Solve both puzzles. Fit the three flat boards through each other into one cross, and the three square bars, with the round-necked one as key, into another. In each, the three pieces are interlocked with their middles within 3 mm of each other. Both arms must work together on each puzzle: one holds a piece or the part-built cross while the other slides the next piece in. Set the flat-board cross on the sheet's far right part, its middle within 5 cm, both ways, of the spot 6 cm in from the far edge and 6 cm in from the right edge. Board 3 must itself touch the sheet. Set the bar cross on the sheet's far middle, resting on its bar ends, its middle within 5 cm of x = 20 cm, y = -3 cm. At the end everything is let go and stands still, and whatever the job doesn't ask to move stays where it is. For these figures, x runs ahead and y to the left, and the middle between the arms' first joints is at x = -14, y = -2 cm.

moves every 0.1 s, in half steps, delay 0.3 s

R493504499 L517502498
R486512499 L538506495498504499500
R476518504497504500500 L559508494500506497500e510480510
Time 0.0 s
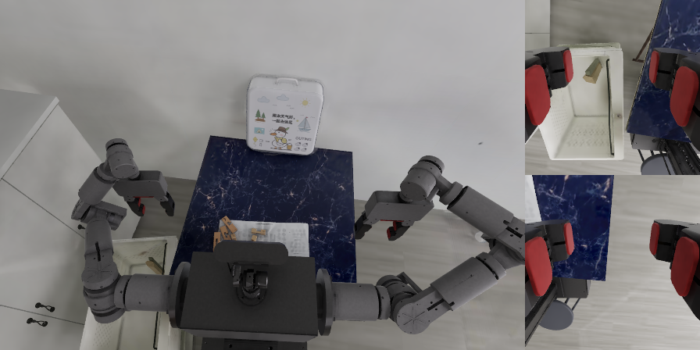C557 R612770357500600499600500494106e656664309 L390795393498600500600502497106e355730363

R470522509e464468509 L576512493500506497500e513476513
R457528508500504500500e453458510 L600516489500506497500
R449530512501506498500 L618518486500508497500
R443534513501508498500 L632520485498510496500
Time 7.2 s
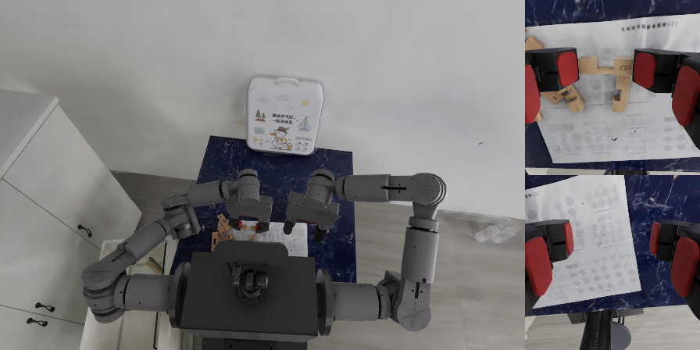C557 R542803371498600501596502473106e597659343 L488818386500600502598501482044e426732369

R381538516500500503500 L391460532517496496490
R388540514 L387460534518494497490
R392540515 L387458534518494497490
R414538510 L401464529517496498490
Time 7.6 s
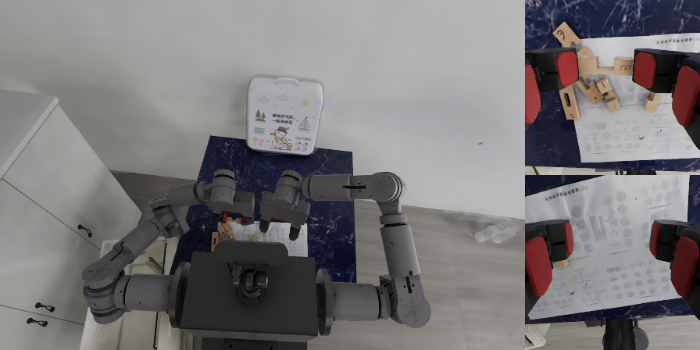C557 R517810376496600501596504472106e577669349 L469809392502599514599500484044e412737372

R434536505500498503500 L413470524514496499490
R462528502 L440478516510498498490
R483520504 L459484512507498498490
R496510502 L481492505
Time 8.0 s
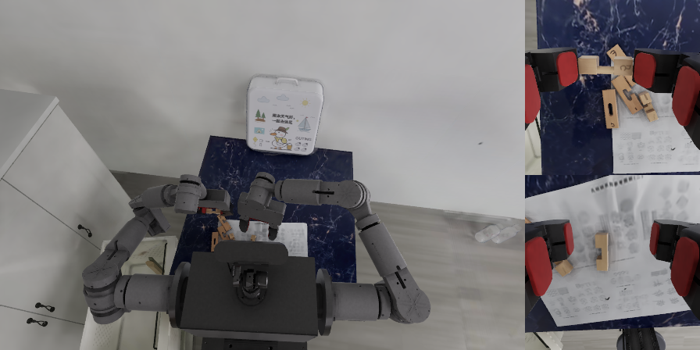C557 R498818378495600501596505473106e564682351 L448801398504597526599500487044e395738373

L493496502e481478505
Le500500500
Le510510498
Le510512498
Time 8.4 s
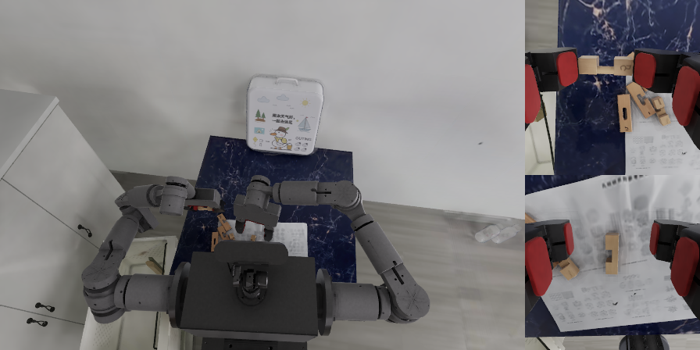C557 R496821379494600501596506473106e564689355 L443799399504596528599499488044e387735373

Le508508499
Le508510499
Le508510499
Le510510498
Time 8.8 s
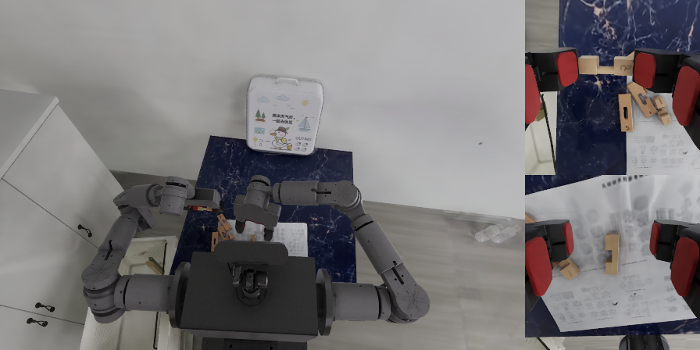C557 R496821379494600501596506473106e564690355 L443799399504596528599499488044e386734374

Le510510498
R503506500501502498500 L500500500500500500490
R507514501
R506520499
R503522500500502500500
R500518500
R500512500
R498506499
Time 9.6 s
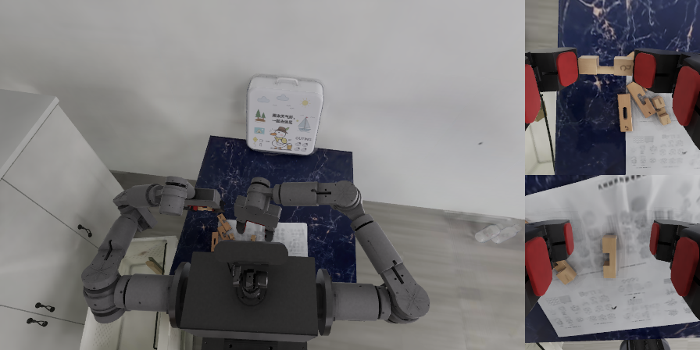C557 R497824379495600502596505471106e564691356 L443799399504596528599499488044e386734374

hold
hold
hold
hold
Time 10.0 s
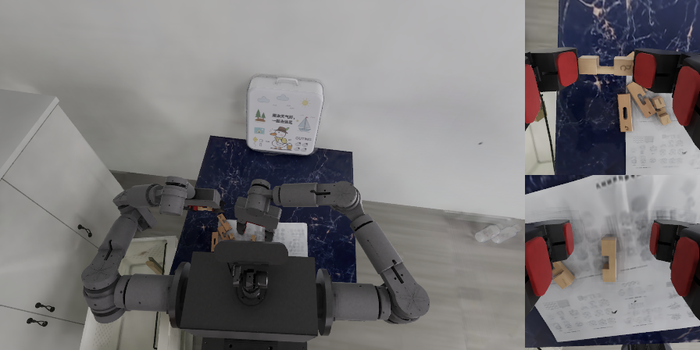C557 R497826379495600502596505471106e564692356 L443799399504596528599499488044e386734374

R499500502500500500493
R497502500500500500493
R497502497500500500487
R495502496500500500487
R494504498500500500487
R496504499500500500487
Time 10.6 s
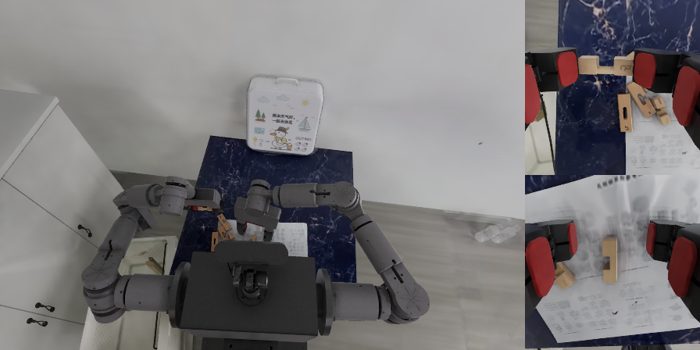C557 R497826379495600502595506471069e564693357 L443799399504596528599499488044e386734374

R498504499500500500487
R498506499500500500487
R497506500500500500490
R497506500500500500487
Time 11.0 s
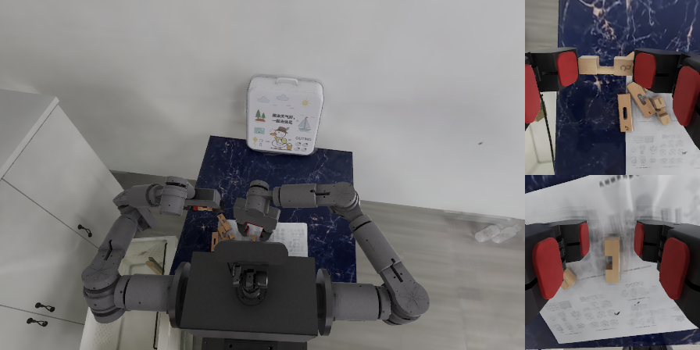C557 R496827379495600502595506471026e564696358 L443799399504596528599499488044e386734374

R497502500500500500494
R500502497500500500493
Re498494499
Re497492497
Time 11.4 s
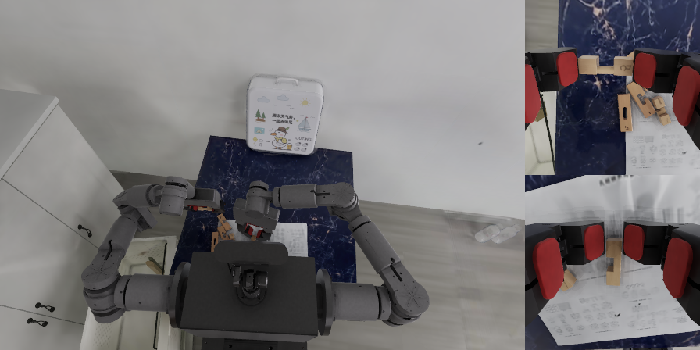C557 R496828379495600502595506471013e564697358 L443799399504596528599499488044e386734374

hold
hold
hold
hold
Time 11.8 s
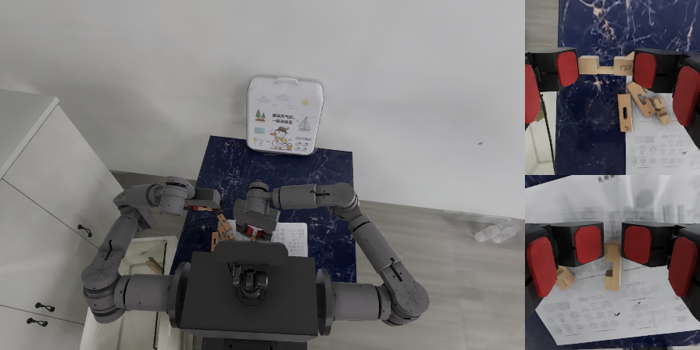C557 R496828378495600502595505470002e564697358 L443799399504596528599499488044e386734374

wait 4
R503492503
R506486505
R507470504501502498500
R506458499e496456483
R505456507506506505500e516434484 Le508510499
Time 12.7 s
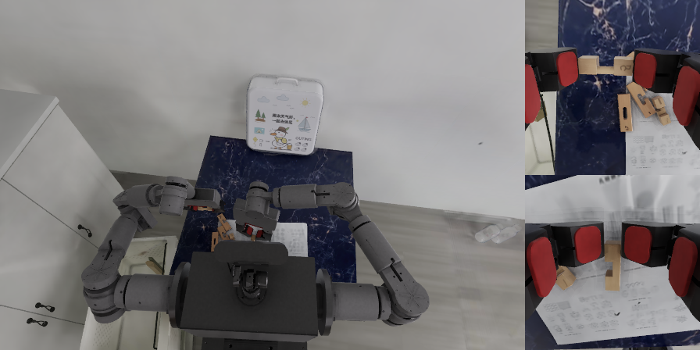C557 R496827379495600502595506471002e565695357 L443799399504596528599499488044e386734374

R506458515512512510500 Le508510499
R507468526518522520500
R503478531524528528500
R500484531523528529500e538408457
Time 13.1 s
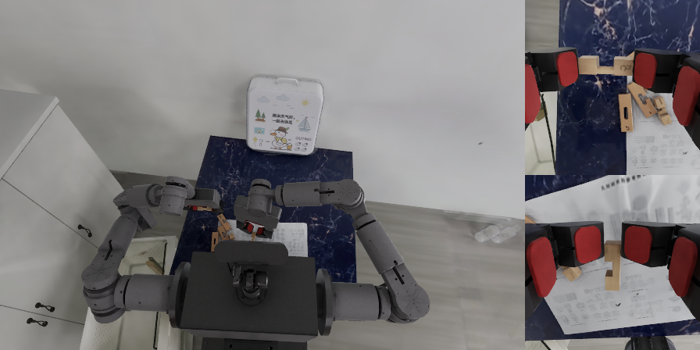C557 R497818380492599507594510467002e569684355 L442799399503596528599500489043e386734374

R496484527519526531500
R495486525513526531500
R496486520507524532500
R493486518499522536500e620544568
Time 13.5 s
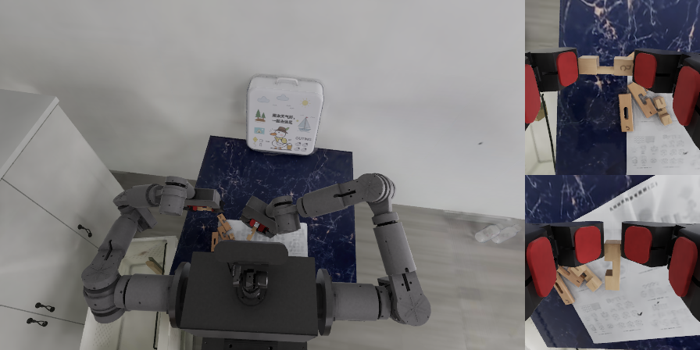C557 R497815386475593525580535451002e578670350 L443799399503596528599500489043e386734373

R489484517496524543500e684606616
R485480521486526551500e711640602
R485478524481524554500e702650560
R497486523475518549500
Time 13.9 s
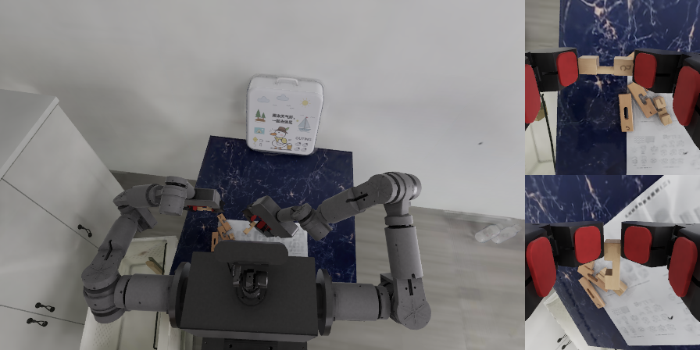C557 R495812389455584531557553438002e596674351 L443799399503596528599500489043e386734373

R498488522472514547500
R494488513467510546500 L516494506496502505490
R493490505466506544500 L532488511494506508490
R490488497466504544500 L557476519487510513490e599464509
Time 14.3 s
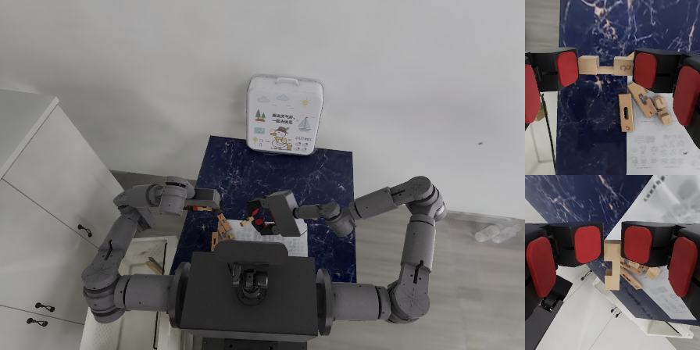C557 R493808393434570526531557424002e626698359 L443799399503596528599500489043e389733374

R487488494467504546500 L573470524482512519490e634444504
R483486486467508546500 L588466519488510518490
R483486483467510546500 L591466515494508513490
R478484477469512547500e506596471 L593474497504502501490
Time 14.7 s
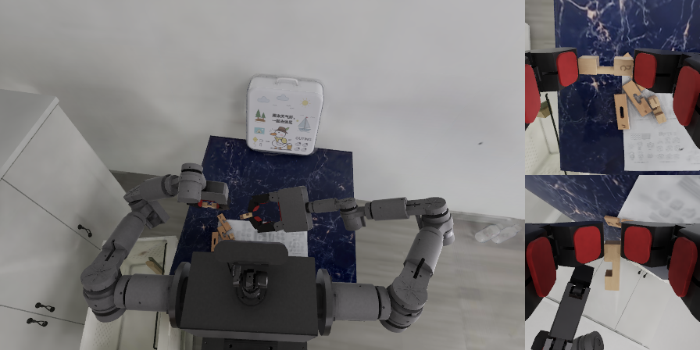C557 R490805394414550514511544411002e642719353 L452796403495598518598508482043e402726375

R472484471470512545500e492590472 L593480481514496493490e570506478
R479490478476512535500 L574492467524490484490e540550483
R484496479484508523500 L557498462532486477490
R493498489491504511500e489508504 L538502464527490480490
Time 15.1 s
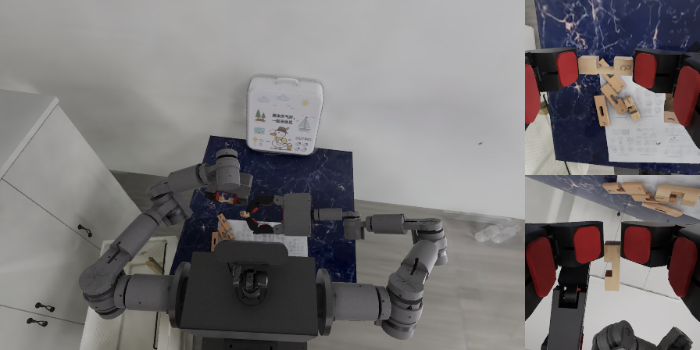C557 R486802390403522513493524403002e645739348 L471790403492598520598512482043e421719372

R498498496e488482518 L529502472518494484490
R500496503 L514502486509496492490
L504500495e495498503
Le493492505
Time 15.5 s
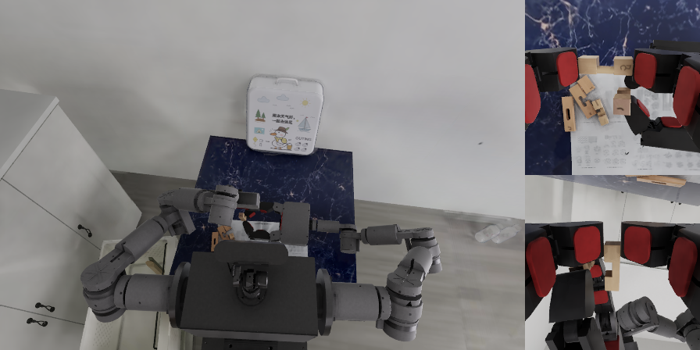C557 R484802387402513515487516402002e643747345 L481790396504592538599500490043e426728370

hold
hold
hold
L495506503498498496490
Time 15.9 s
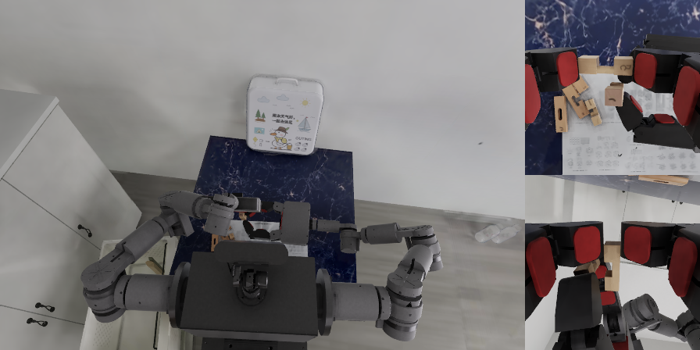C557 R484801387402513515487516402002e643746346 L482789395505592540600499490043e425729370

L489510504497496495490
L487512497495496496490
L490512490
L495508488
L499506489e491494505
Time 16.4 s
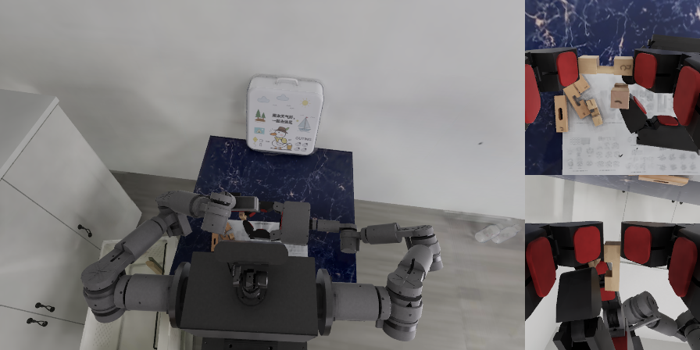C557 R484801387402513515487516402002e643746346 L480791395506592538600496492043e424730370

L499502494e491492505
hold
hold
hold
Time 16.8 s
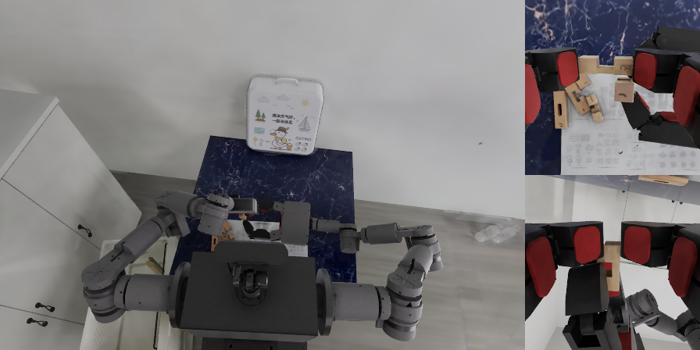C557 R484801387402513515487516402002e643746346 L480793393506593537600496493043e422731371

hold
L506496499501502498490
L513492497503504500490
L508494499
L503498500
hold
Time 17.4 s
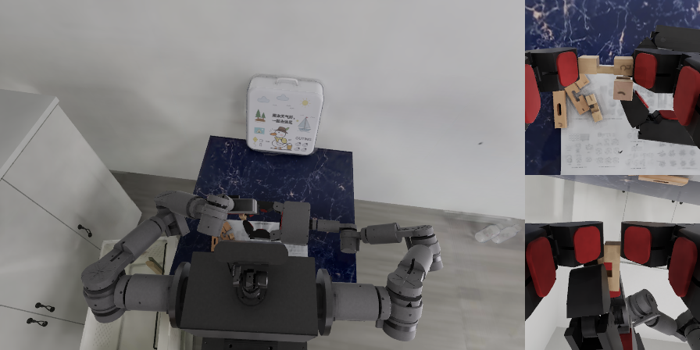C557 R484801387402513515487516402002e643746346 L480792393507592538600496492043e422730371

hold
L501502496
L499504492
L499504489
L500502490499502502490
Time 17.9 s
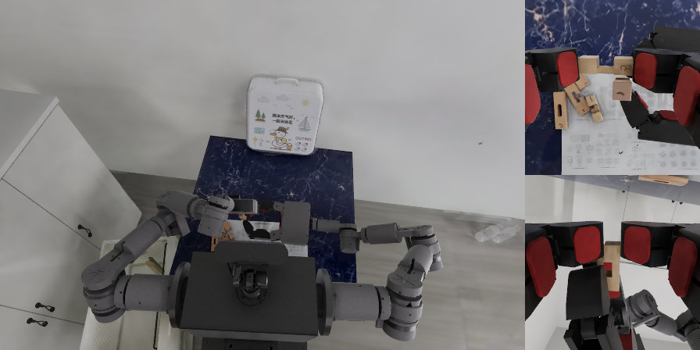C557 R484801387402513515487516402002e643746346 L480792393507592538600496492043e423731370

L502496491e504490501
L502492494
L500494497494500501490
L498498499489500501490
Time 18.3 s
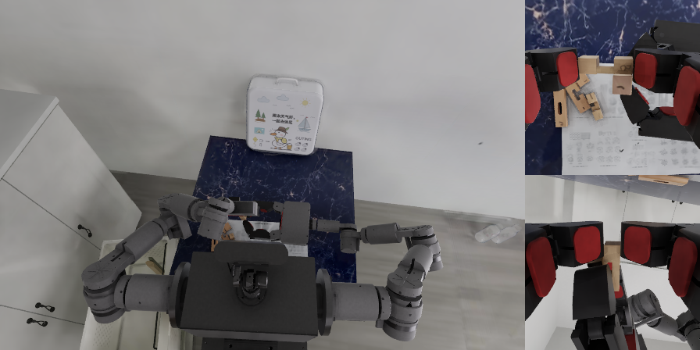C557 R484801387402513515487516402002e643746346 L480792391506592538600497491043e425732370

L500500497483502502490e484472510
L503500497477504502490e483468512
L501500498476504501490
L500502497477502502490
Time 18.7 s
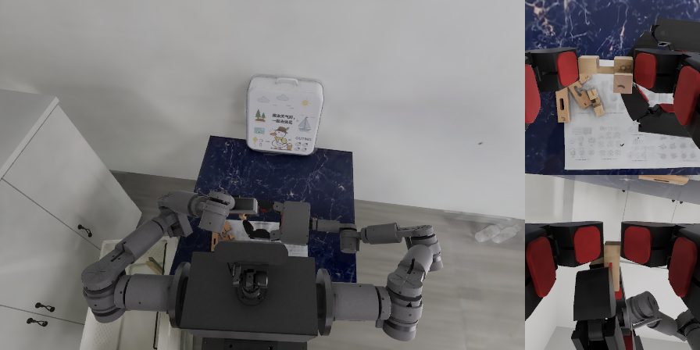C557 R484801387402513515487516402002e643746346 L481791390506596529599497489043e424728371

L501502496486502501490
L501502493492502501490
L500504490
L500506487
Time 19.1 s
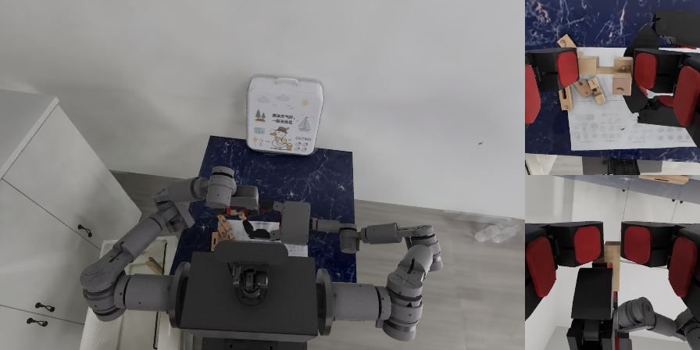C557 R484801387402513515487516402002e643746346 L480792390505598517599497489043e422725372

L502504491
L502502494
L501502496
hold
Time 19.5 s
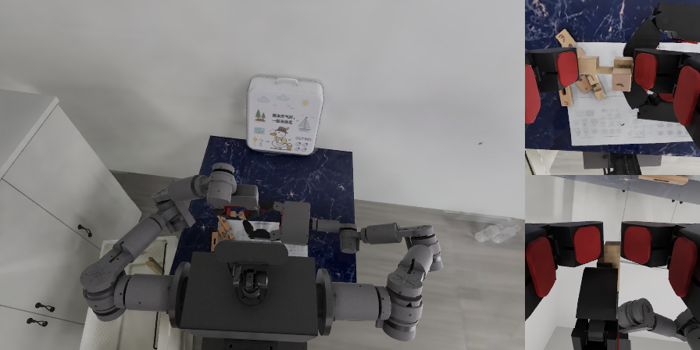C557 R484801387402513515487516402002e643746346 L480793389505599515599497489043e422725372

hold
hold
hold
L494492501500500500540
